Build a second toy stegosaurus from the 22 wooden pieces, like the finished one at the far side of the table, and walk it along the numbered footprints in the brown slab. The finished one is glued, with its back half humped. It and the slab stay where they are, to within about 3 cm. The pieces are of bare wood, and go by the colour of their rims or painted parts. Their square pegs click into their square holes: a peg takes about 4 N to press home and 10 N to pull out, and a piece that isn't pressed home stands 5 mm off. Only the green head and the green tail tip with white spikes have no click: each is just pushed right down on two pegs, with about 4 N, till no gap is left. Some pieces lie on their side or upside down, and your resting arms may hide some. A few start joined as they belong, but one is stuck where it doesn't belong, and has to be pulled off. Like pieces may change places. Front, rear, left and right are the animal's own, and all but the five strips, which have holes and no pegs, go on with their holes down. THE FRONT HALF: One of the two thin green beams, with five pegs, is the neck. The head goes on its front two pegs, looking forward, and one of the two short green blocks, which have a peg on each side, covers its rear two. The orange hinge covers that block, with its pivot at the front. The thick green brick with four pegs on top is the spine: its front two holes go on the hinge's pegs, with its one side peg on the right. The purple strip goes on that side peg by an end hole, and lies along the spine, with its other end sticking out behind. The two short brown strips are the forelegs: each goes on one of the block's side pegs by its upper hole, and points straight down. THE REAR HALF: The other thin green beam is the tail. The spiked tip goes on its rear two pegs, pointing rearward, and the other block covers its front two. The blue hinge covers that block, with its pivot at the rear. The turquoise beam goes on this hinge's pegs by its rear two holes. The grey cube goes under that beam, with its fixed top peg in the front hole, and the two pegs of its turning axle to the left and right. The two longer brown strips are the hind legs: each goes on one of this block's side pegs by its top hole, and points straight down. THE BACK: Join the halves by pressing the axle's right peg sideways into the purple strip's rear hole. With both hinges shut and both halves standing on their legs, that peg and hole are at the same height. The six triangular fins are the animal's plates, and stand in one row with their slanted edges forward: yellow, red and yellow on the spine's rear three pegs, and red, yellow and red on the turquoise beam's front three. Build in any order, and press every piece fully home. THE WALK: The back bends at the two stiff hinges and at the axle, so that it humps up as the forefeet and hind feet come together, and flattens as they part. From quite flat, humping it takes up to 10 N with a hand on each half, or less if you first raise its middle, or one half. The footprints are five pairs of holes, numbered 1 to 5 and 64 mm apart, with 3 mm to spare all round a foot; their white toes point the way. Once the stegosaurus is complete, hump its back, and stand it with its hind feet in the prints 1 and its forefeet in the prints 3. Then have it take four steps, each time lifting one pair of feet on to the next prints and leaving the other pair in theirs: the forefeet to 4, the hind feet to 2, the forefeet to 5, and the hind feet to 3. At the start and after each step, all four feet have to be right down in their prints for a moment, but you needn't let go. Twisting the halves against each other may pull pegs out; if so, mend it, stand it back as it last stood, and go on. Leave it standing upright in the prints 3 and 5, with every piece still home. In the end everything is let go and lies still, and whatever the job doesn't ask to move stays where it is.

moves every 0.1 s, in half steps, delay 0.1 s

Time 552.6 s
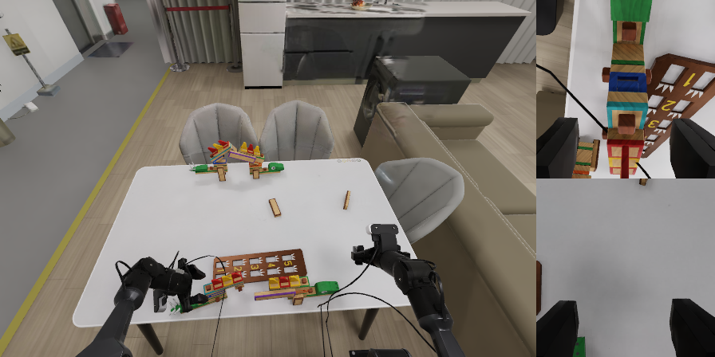C546 R576669338499575566600500501060 L449697318548586516467501594061

R502494508
hold
hold
hold
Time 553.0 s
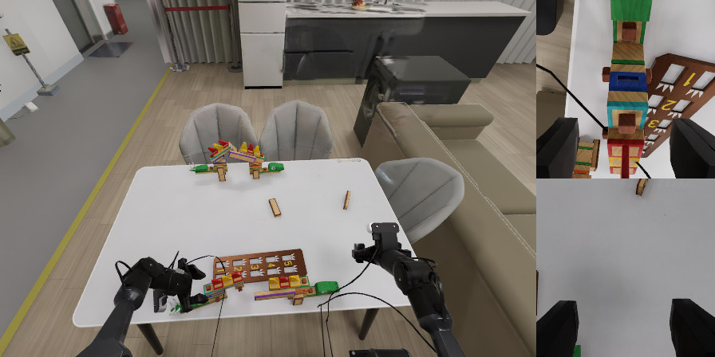C546 R576668339500574567600499501060 L449697318548586515467502594061

hold
L506510502
L510520504
L516530509
L515536513
L517540515
L515540515
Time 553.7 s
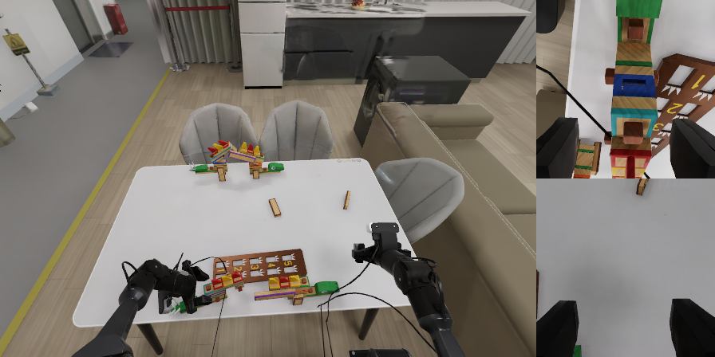C546 R576668339500574567600499501060 L452701318549586515467503594061

L509530514
L507526512
L507522510
L507524510
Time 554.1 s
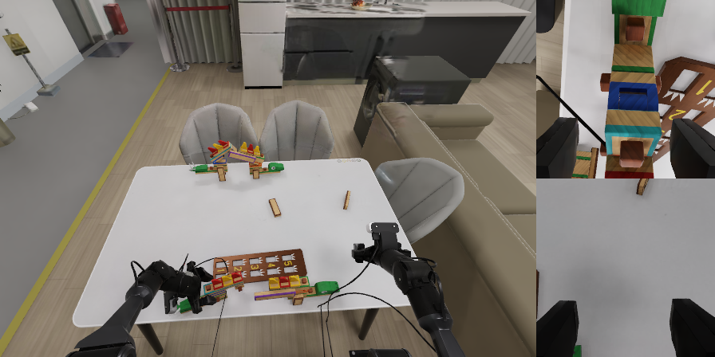C546 R576668339500574567600499501060 L454705319549586515466503594061

L506522508
L504522508
L506520508
L504520508
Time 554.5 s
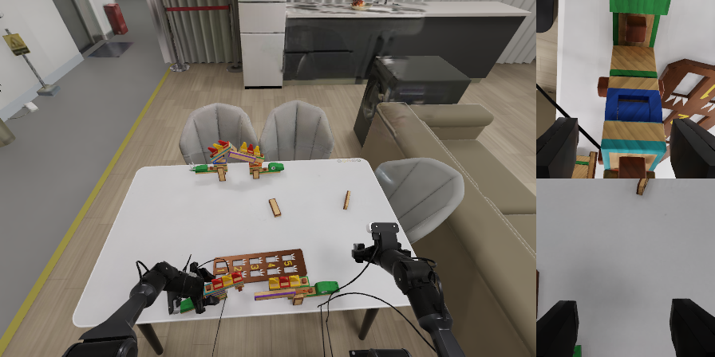C546 R576668339500574567600499501060 L456708320549586515466503594061

L502514506
L500510506
L498508504
L498506504
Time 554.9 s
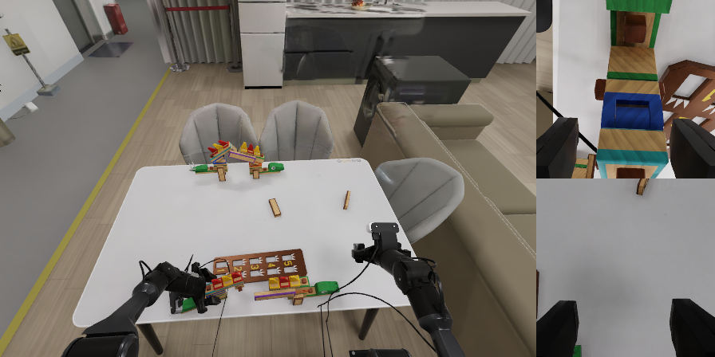C546 R576668339500574567600499501060 L457709320549586515466503594061

L496506504
L496506502
L498504502
L498504502
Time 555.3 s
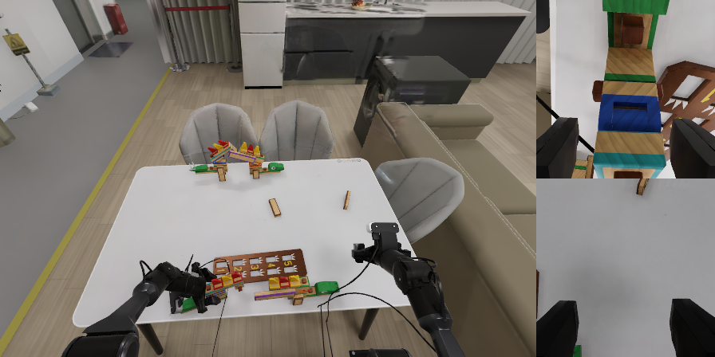C546 R576668339500574567600499501060 L456710321548586516466502594061

hold
hold
hold
hold
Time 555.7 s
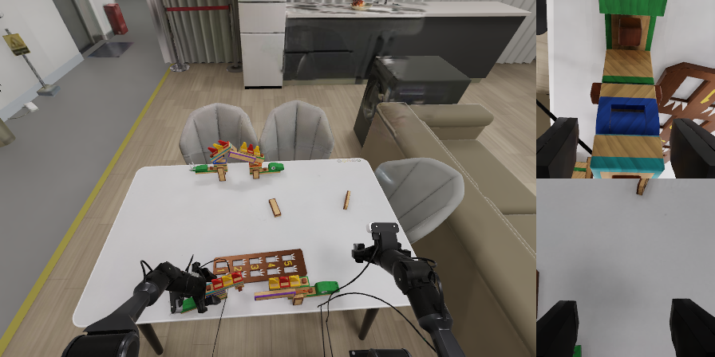C546 R576668339500574567600499501060 L456710321548586516466501594061

L500498500500500500460
L500498500500500500460
L500488500500498500460
L500478502500498498470
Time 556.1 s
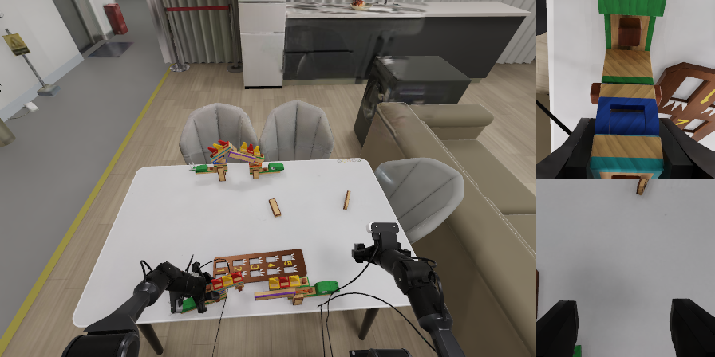C546 R576668339500574567600499501060 L456710321548586516466501594032

L500458502500498498470
L504440504502500496470
L506432504
L504434504
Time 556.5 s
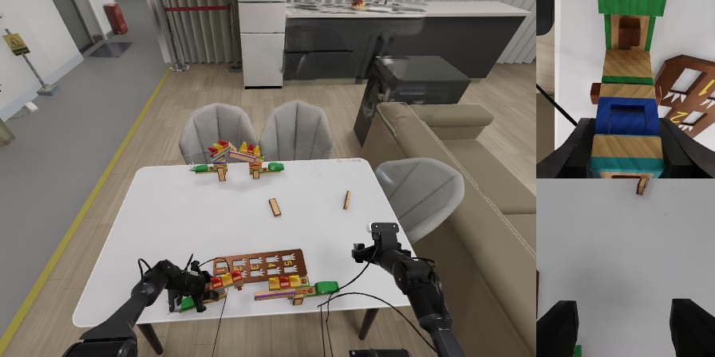C546 R576668339500574567600499501060 L456704321548587515467501594032

L502442502
L500448502500496498490
L500462502
L500474504
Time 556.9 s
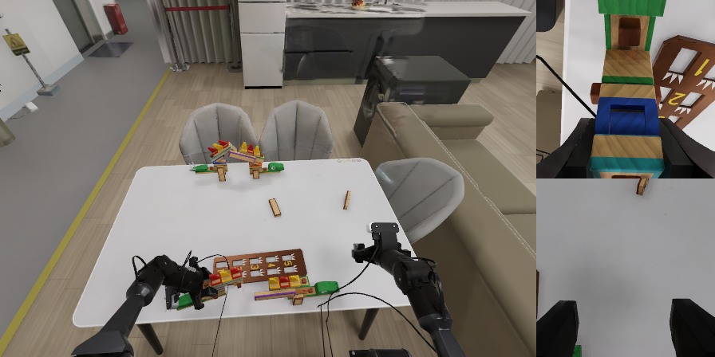C546 R576668339500574567600499501060 L456698320548587514468502595032

L502482506
L502482508
L502482508
L502482508
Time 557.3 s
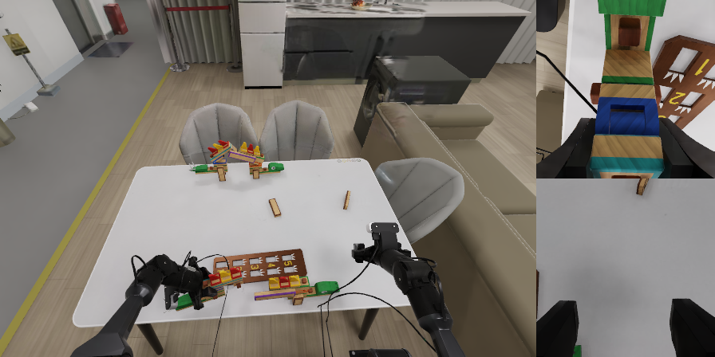C546 R576668339500574567600499501060 L456698320548587514467502594032

L502486508
L502490504
L502494502
L502496502
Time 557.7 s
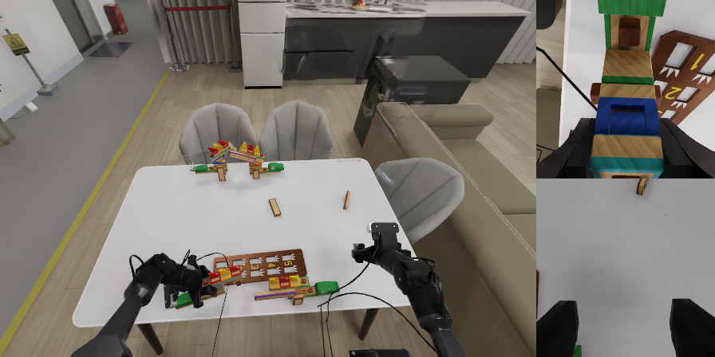C546 R576668339500574567600499501060 L456696320548586516466502594032

hold
hold
hold
hold
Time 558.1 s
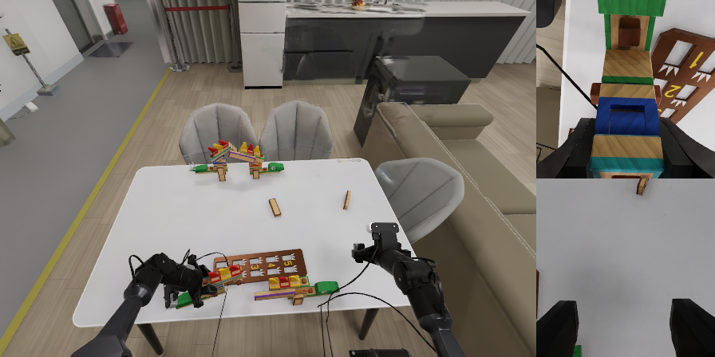C546 R576668339500574567600499501060 L456696321548586516466502594032

hold
R507486524500504500500 L491488512506506508490
R512472549498508500500 L483474521513512515490
R518474571500514498485 L476474531517518521490
R522484579500516498485 L472482533519518525490
R524492579500516498492 L472490535519520525490
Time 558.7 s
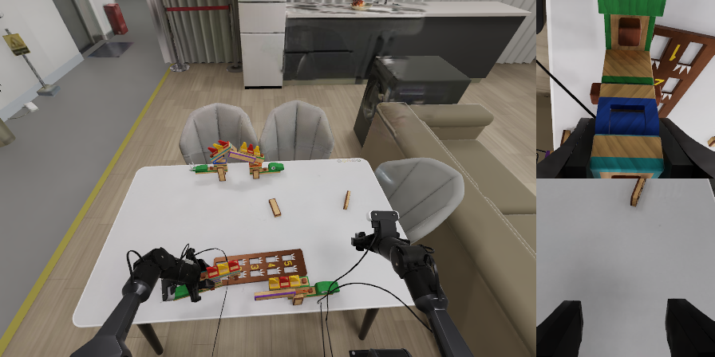C546 R578666349505575566600498495046 L453692325543588520471492595032

R522494583502514498500 L472496537521520527490
R520496585504514498500 L470498543523522527490
R520496583504514498500 L470498547523520527490
R518500581506512498500 L467496552525520529490
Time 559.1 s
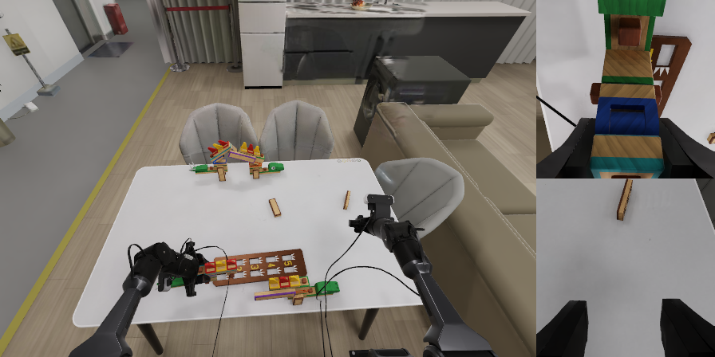C546 R581668364511576564599498487046 L450691329535591523482483597032

R518502581506512498500 L467496554527520529490
R518502579508512496500 L467494556526522531490
R516504577508512496500 L469490559528522531490
R516504575510510497500 L469488561528522531490
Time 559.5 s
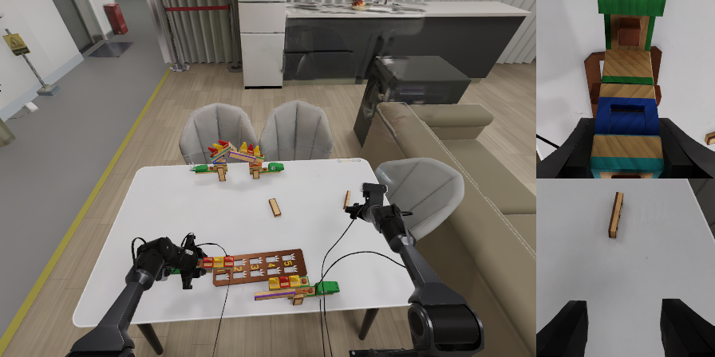C546 R583674378516576563598497480046 L446691335527592527494473596032

R516502573510510497500 L469486561531522530490
R514504571510508499500 L469484563530522532490
R514506571510508499500 L471480565532522532490
R513504567512508497500 L471476567532522532490
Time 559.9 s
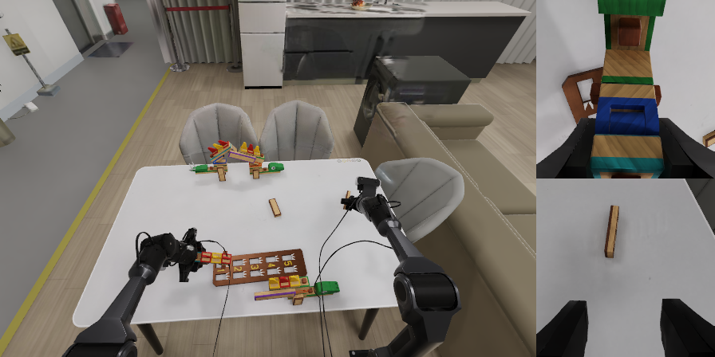C546 R585682391519576562597497475046 L443690341519592533507465594032

R515506565512508497500 L472474569532522532490
R513506563512508497500 L474470569534524534490
R511502563512506497500 L476468571534524534490
R511502559512506497500 L476464573536526534490
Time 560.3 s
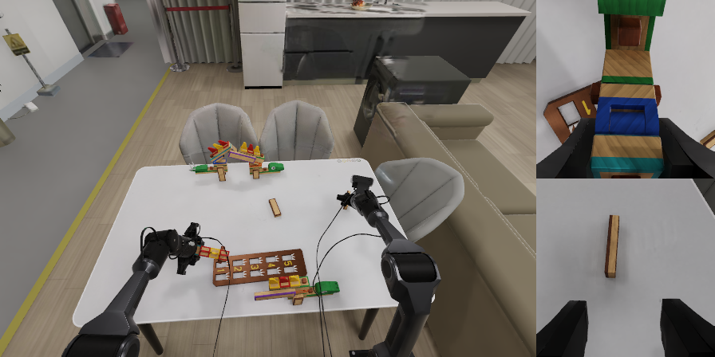C546 R586693403522576562595497470046 L440689347513591539520460589032

R511504559514504497500 L478460575538528534490
R509496551514504497500 L480458573538526534490
R510494549514504497500 L482452579540530536490
R510492547514504497500 L484444587544532540490
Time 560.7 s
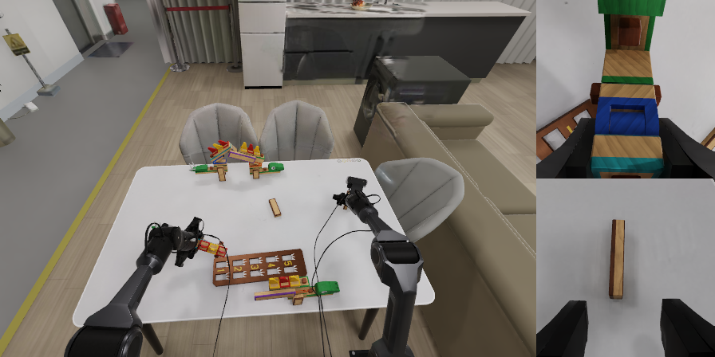C546 R587705412523575562595498467046 L438688354507589545534455583032

R510484543514504497500 L487438591546536542490
R510480537512504497500 L489432594548538544490
R511468529512502497500 L495426594550540545490
R511458525512502497500 L501422594552540545490
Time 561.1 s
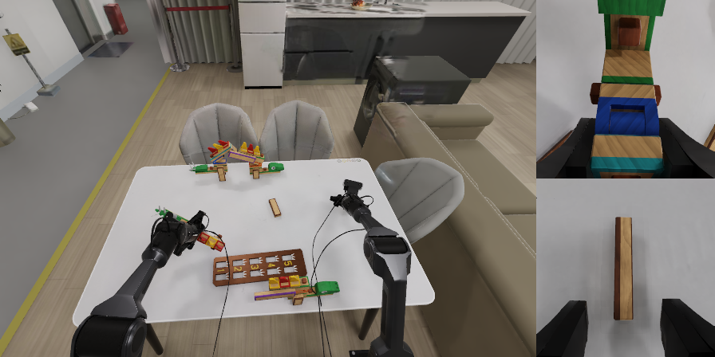C546 R587715417524575562594499466046 L437686363501584554553454571032

R511442517512502497500 L507416592552540545490
R511428511512502495500 L511412593552542545490
R512422507512502495500 L520408589554544545490
R512418505514502495500 L524404587554544545490
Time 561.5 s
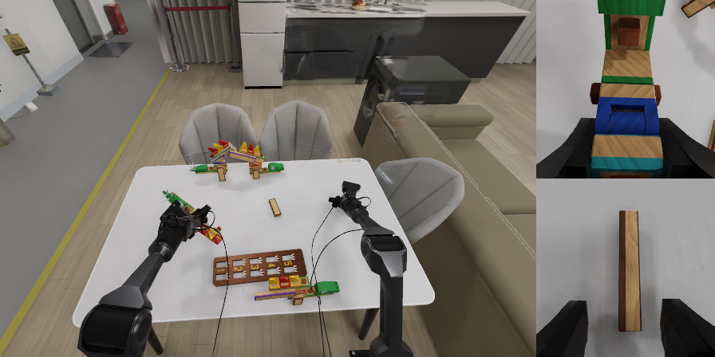C546 R587718419523575562594499466046 L437683373497577564571457555032

R512420505512502495500 L532398584554546543490
R512420503512500495500 L538394582556546543490
R510426501510500497500 L533402564548538532490
R508438500508502496500 L537402558549536530490
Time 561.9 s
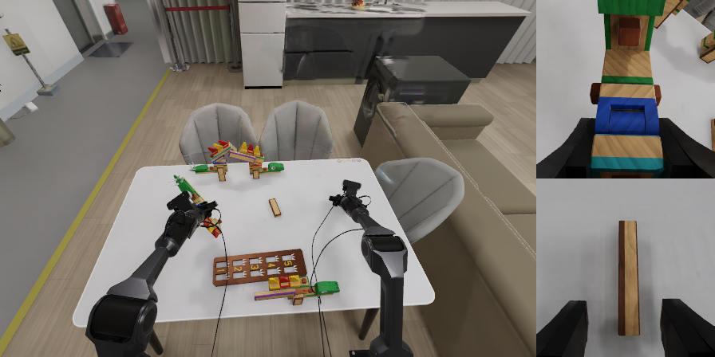C546 R588713420524572565594500466046 L439680381497569573585464538032

R508464498 L539400554547536528490
R508486496 L543396554549538528490
R504496498 L538400544545532522490
L538400540543530520490
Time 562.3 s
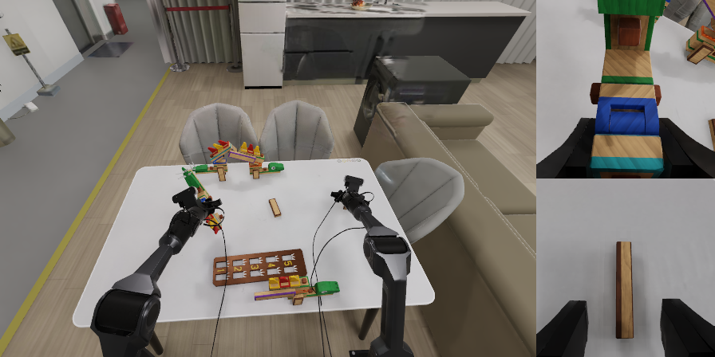C546 R588708420525571566594499465046 L441678386498564577591470527032

L538402536541528520490
L540400536541530518490
L542400534543530518490
L540400534543530518490
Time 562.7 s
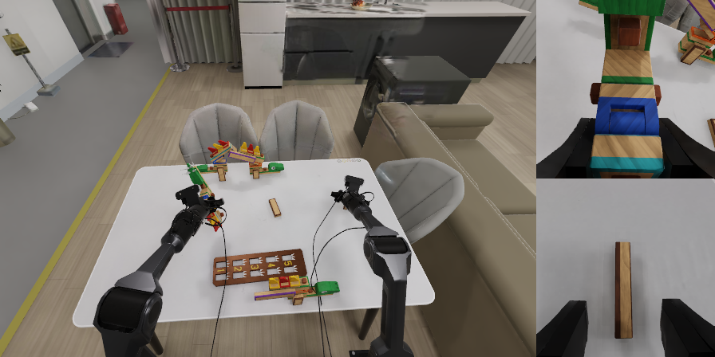C546 R589708420525571565594499465046 L443677388499561579594475521032

L542400532543528516490
L541400530541526514490
L539402526538524510490
L537404522536522508490
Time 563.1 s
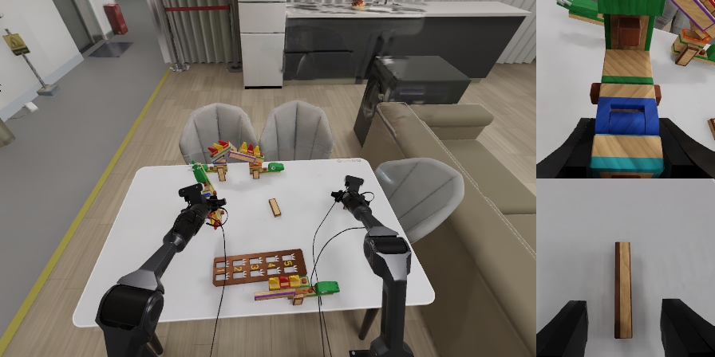C546 R589708420526571565594499465046 L444676390500559581596478516032

L535406520536522508490
L533406518536520506490
L531406518536520506490
L531408518534520506490
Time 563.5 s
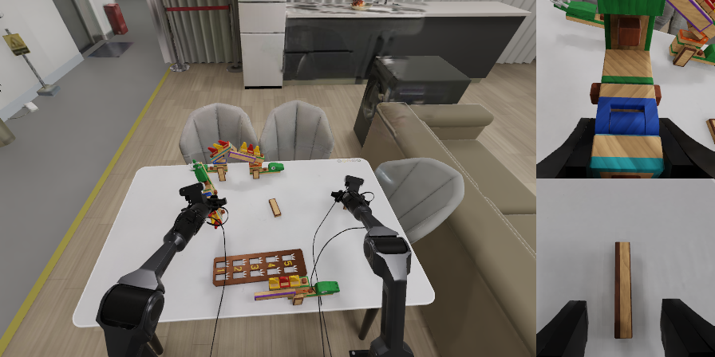C546 R589708420526571565594499465046 L444676391501558582597479514032

L529414515532518506490
L525430511526514503490
L520454509518510499490
L512476507510506497490
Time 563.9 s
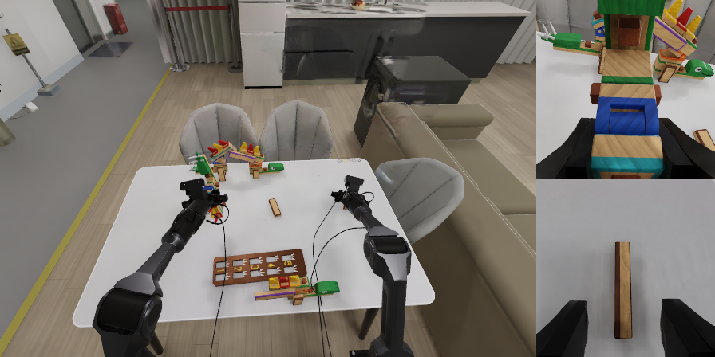C546 R589708420526571565594499465046 L447666393505548588598481505032

L506492504
hold
hold
hold
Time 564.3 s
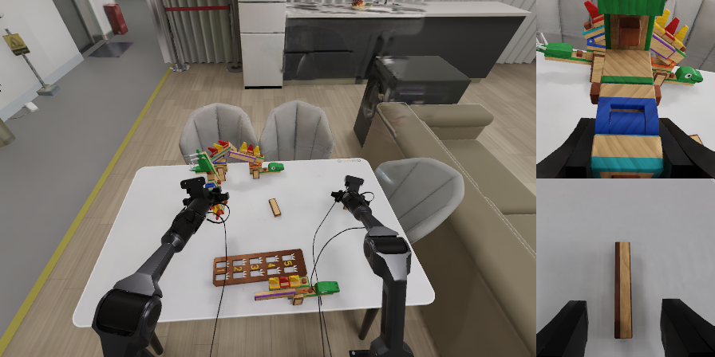C546 R589708420526571565594499465046 L448665393507546589598480503032

L515492511508508508490
L531482522515520521490
L545476528521526527490
L557478529522530531490
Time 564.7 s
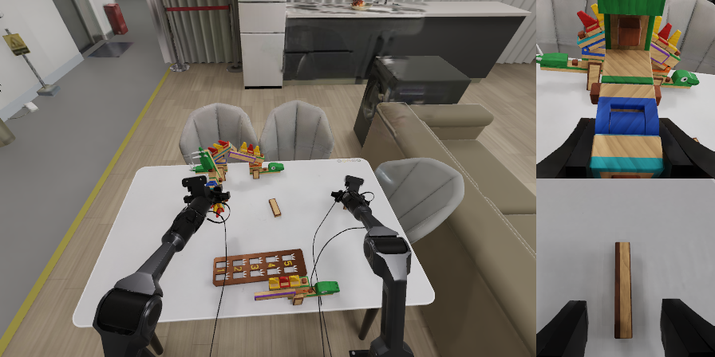C546 R589708420526571565594499465046 L451662396510540591599486495032

L561482525522532533490
L563484521522532533490
L563484519522532531490
L565484515522532531490
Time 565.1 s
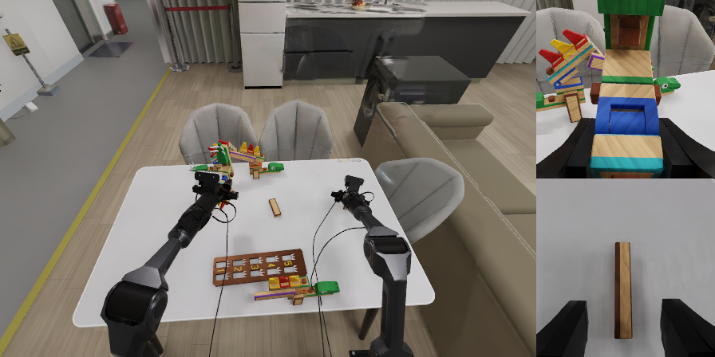C546 R589708420526571565594499465046 L461658400521531592597506476032

L566484511523532529490
L568486509523532529490
L568488505523532529490
L568488501523530527490
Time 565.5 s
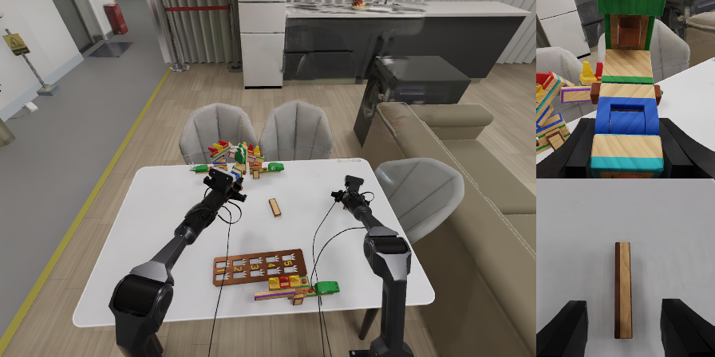C546 R589708420526571565594499465046 L471656402535524591588526459032

L568490497523530525490
L568492495523530525490
L566494493523530523490
L567494491523530523490
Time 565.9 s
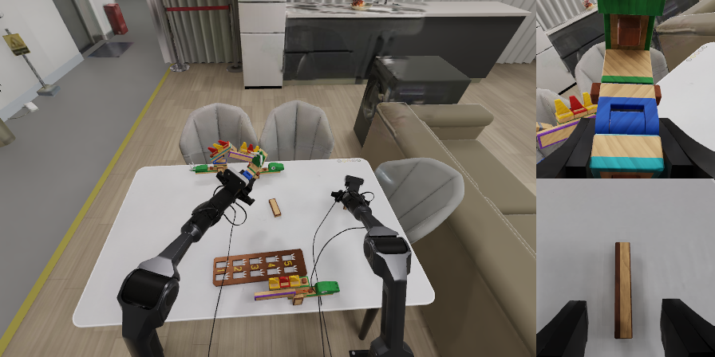C546 R589708420526571565594499465046 L483655402549518585573545448032

L565496487523528523490
L565496485521528521490
L563500481521528521490
L561500481521528519490
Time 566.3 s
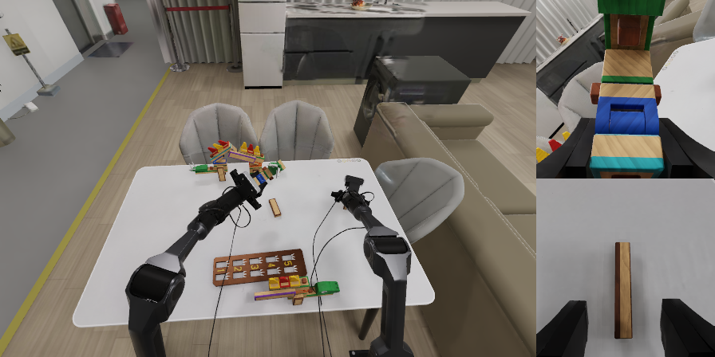C546 R589708420526571565594499465046 L495656399564516576553562443032

L559504479521526519490
L557504479521526517490
L553506477521526517490
L551508477521526515490
